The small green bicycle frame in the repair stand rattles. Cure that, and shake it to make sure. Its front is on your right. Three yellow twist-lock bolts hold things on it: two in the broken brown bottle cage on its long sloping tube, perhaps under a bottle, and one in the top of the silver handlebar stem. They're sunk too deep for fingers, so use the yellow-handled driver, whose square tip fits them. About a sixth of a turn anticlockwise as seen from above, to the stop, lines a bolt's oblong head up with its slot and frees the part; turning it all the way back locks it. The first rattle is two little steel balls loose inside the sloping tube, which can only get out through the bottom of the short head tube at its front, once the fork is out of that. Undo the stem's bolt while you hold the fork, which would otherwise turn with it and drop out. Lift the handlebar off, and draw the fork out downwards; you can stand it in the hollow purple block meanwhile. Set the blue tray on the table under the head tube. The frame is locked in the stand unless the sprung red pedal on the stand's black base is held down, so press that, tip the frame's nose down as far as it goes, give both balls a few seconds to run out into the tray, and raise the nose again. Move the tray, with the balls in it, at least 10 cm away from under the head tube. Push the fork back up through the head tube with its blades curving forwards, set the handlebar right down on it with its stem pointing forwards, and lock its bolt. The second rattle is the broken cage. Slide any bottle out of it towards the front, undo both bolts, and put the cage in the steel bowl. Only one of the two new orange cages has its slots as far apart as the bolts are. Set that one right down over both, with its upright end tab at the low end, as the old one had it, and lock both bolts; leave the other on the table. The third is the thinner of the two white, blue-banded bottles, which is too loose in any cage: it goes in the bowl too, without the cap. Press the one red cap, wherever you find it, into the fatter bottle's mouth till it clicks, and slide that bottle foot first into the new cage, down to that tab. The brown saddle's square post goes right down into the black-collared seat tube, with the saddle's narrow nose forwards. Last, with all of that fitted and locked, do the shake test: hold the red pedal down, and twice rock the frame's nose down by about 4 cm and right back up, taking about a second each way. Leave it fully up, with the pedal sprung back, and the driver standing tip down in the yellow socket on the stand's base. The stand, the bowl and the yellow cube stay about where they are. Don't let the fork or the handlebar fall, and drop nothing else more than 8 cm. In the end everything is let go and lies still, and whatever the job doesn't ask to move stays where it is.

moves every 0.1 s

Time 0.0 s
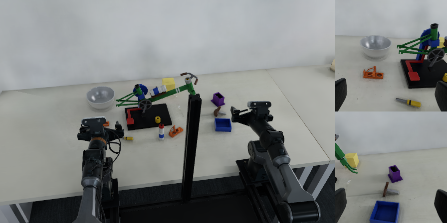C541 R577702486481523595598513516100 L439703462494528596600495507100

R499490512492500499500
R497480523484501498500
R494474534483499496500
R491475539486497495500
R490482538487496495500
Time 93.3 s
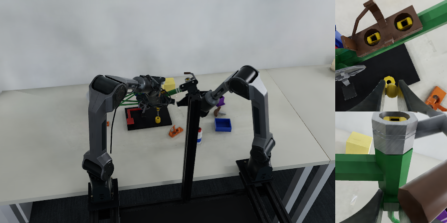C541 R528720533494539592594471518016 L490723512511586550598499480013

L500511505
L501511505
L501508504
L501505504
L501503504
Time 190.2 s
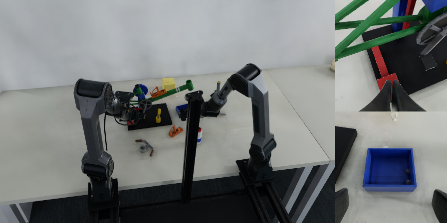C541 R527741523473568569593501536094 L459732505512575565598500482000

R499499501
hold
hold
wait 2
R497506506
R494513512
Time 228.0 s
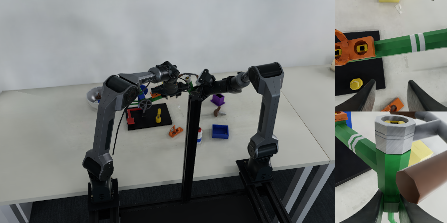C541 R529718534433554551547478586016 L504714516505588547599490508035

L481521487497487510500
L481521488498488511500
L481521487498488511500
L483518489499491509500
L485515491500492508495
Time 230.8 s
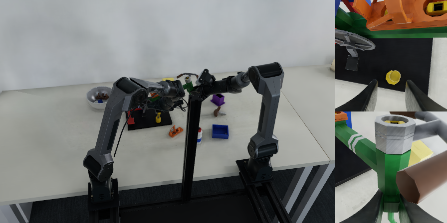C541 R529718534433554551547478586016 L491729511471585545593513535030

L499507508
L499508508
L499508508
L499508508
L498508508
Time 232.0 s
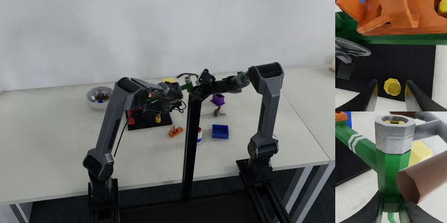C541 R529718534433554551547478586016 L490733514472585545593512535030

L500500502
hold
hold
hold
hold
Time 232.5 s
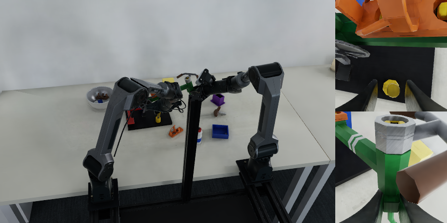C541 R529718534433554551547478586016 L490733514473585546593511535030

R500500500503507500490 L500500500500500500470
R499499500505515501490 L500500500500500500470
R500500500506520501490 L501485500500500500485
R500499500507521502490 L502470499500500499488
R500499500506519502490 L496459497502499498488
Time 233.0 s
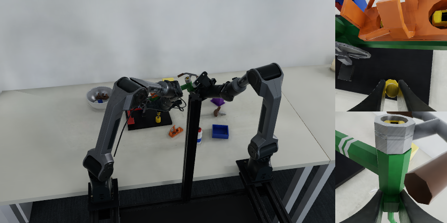C541 R529718534445550567565474572016 L490730514473585546593511534013

R500500500506517501490 L489452495504498496488
R500500500506515501490 L484453493504498496490
R500499500506514501490 L479457492504497496490
R500499500506513500490 L477460491504496496490
R499500500506513500490 L476461492505496495490
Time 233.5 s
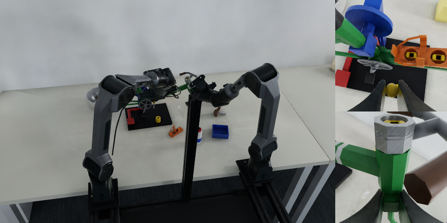C541 R529718534461545580579471554016 L484712513477583552592502538013

R499500500505509500490 L483472493503497496490
R499499500505509500490 L485472499503497496490
R499500500505510500490 L485468504503496494490
R499499500505512500490 L483461507505495493490
R499499500505513500490 L494458516505497492490
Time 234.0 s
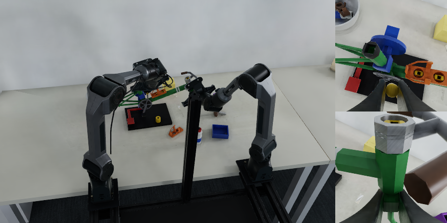C541 R529718534474540588587470539016 L477700515480581555590492544013

R499500500505514500490 L506459523505500492490
R499499500506514500490 L513463527504502492490
R499499500506514500490 L522473526502505493490
R499499501506513499490 L530481523500507494490
R499499501505513499490 L536484521500509494490
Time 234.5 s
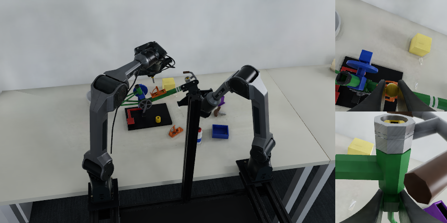C541 R528718534492534594593469519016 L484687526490580560590481540013

R499499500504509499490 L527489513500507496490
R499499501503505499490 L530490510500508496490
L536490509499510496490
L544489509499513495490
L534492505499510496490
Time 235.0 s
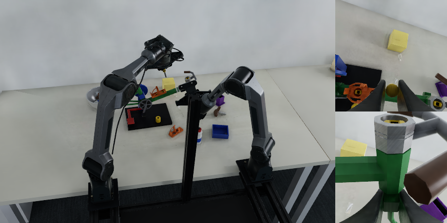C541 R528718534499532595594469512016 L496685532502580560592476530013

L535493501500510497490
L536493499500511497490
L537492499500512497490
L534492498500511497490
L525493497500508497490
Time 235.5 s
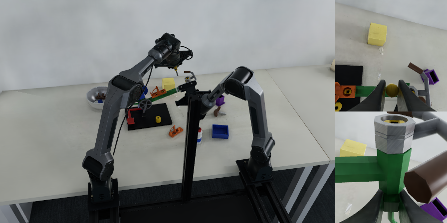C541 R528718534499531595594468511016 L508683533512580559594472518013

L521497497500506498490
L518499497500505498490
L517500497500505498490
L516499497500505498490
L516497498501505498490
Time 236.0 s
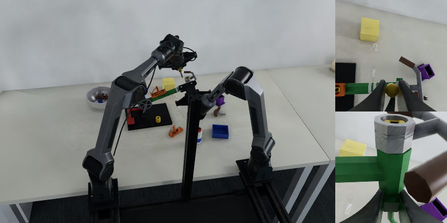C541 R528718534499531595594468511016 L513685533515580558595472515013

L517496498501505498490
L517496498502505498490
L515496498502504498490
L512495499502504498490
L509494499501503498490
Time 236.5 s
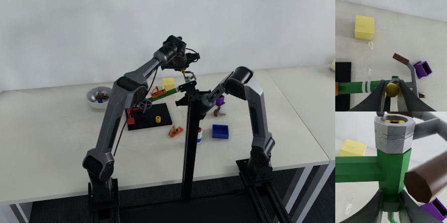C541 R528718534499531595594468511016 L516686533517580557595472512013

L508494499501503498490
L508493499501502498490
L507493499501502498490
L505495499
L503497498
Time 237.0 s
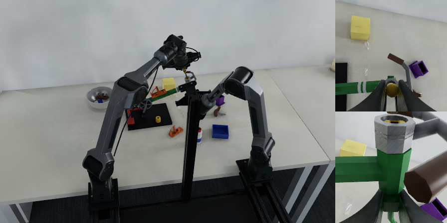C541 R528718534499531595594468511016 L517685533519580557595470510013

L502498499
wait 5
L499502500
L499503501
L499503501
L498504502
L499506502
L499507502499500501490
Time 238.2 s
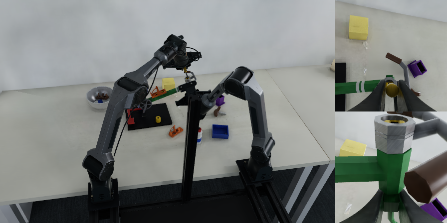C541 R528718534499531595594468511016 L518685532520579557595470510013

L500508502
L500508502
L501508502
L502509502499500501490
L501508502
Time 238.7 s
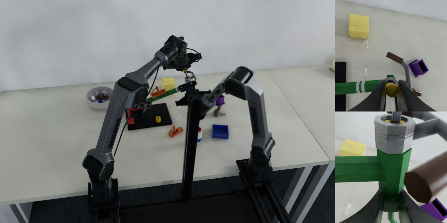C541 R528718534499531595594468511016 L518686533519580557595470510013

L501506501
L501507501
L501507501
L501507501
L501507501
L500506500
L501506500
L501505500
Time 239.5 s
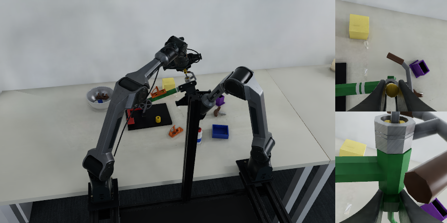C541 R528718534499531595594468511016 L518687533519580557595471510013

L501503499
L500502499
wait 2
L500501500503506500490
L500501500507513500490
L500500500509519500490
L499497500509522501490
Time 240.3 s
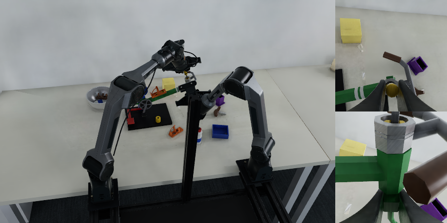C541 R528718534499531595594468511016 L519689533527576558595471494013

L498495500509523501490
L499495500508524502490
L499495500508524502490
L499495500509524502490
L499495499509524502490
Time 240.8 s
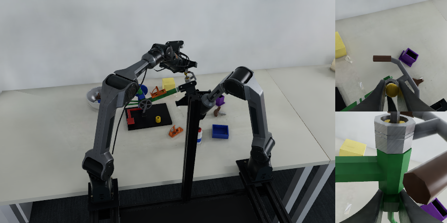C541 R528718534499531595594468511016 L519689533545571554588475460013

L499495499509524503490
L499495499509524503490
L499495499509524503490
L499495499509525502490
L499495498508525502490
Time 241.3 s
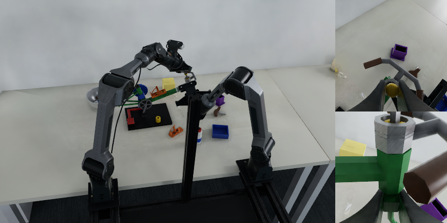C541 R528718534499531595594468511016 L520689533560567544570483431013

L500495498508525502490
L500495498508525502490
L499495498509526502490
L499495498509526502490
L499495498506518501490
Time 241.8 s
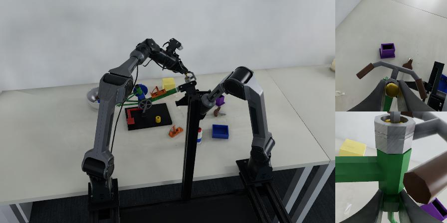C541 R528718534499531595594468511016 L520689533571565528544492410013

L499495498504509501490
L499495498500496500490
L499494498496487499490
L496486499496486499490
L492478499497489499490
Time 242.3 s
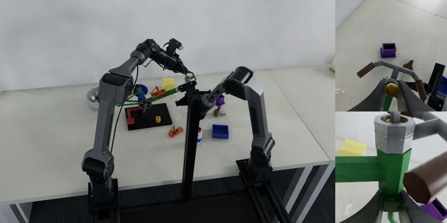C541 R528718534499531595594468511016 L520689533568566532550489414013

L487480497495489501490
L483483495493487502490
L479490495491483503490
L477499493489481504490
L475505494489479503490
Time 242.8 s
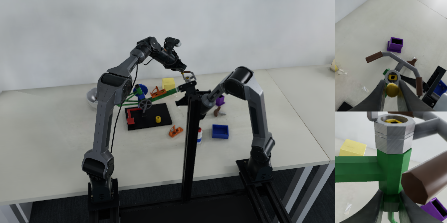C541 R528718534499531595594468511016 L515688531559572537567481429013

L474508497490478503490
L476505499492477502490
L477499499494476501490
L477496499496475500490
L477495499497475500490
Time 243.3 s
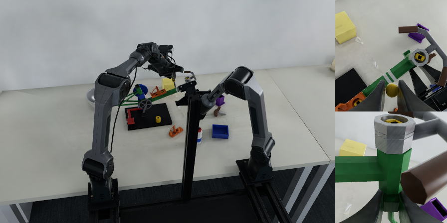C541 R528718534499531595594468511016 L505695529542581541587476457013

L476494500498475499490
L476494500499475498490
L476493499501475498490
L476492499502475497490
L483489501503483498490
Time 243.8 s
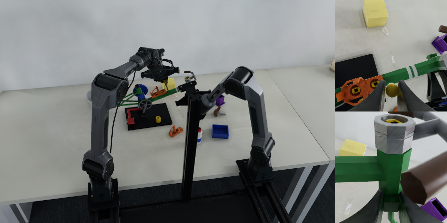C541 R528718534499531595594468511016 L497699527527584548596474491013

L485487502504484497490
L486487501504485497490
L485487500504485497490
L487488501504489498490
L492490502504492498490
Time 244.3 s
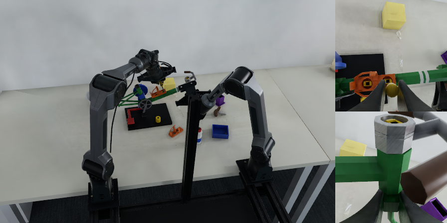C541 R528718534499531595594468511016 L492700526519583552596473508013

L496491503505493498490
L497493503505493498490
L497495502504493498490
L497497502504494498490
L497495502503496498490
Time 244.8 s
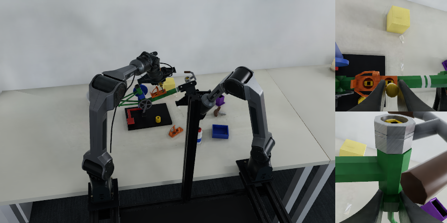C541 R528718534499531595594468511016 L492700526516581556594470516013

L498494503503498499490
L498494503
L498494503
L498494503
L498494503
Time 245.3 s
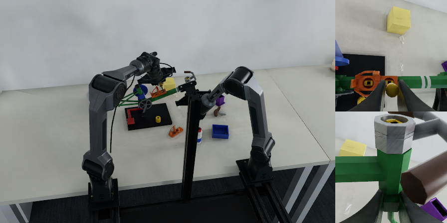C541 R528718534499531595594468511016 L491700526516581556594470517013

L498494503
L498495503
L498495503
L499496502
L499497500
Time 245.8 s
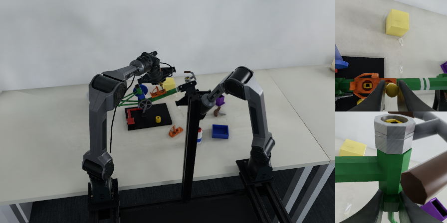C541 R528718534499531595594468511016 L492700526516580558594470516013

L499497499
L499498499
L500498499
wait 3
L498501500
L497501501
L496502501
L497502501499499500490
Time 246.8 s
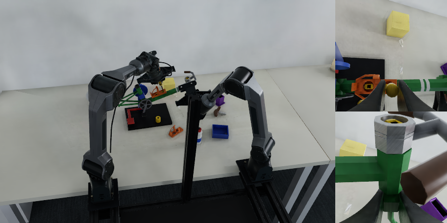C541 R528718534499531595594468511016 L491699527516580558594470516013

L498504500
L500505500
L500506500498500501490
L501507500
L502509500
L503510501497501501490
L502510501
L501508501
L502505501
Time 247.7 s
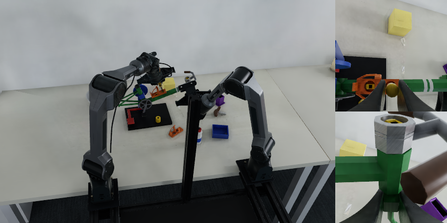C541 R528718534499531595594468511016 L491701527515581557594470517013

L502504501
L502504501
L502504501
L501504500
L501502500
hold
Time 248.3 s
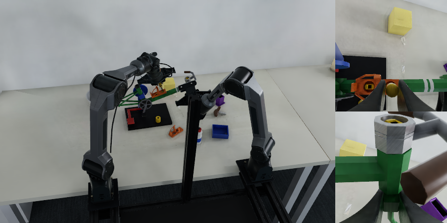C541 R528718534499531595594468511016 L491702527515581556594471517013

hold
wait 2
L499501500504507500490
L499502501507514499490
L500501500508520500490
L500499500509522501490
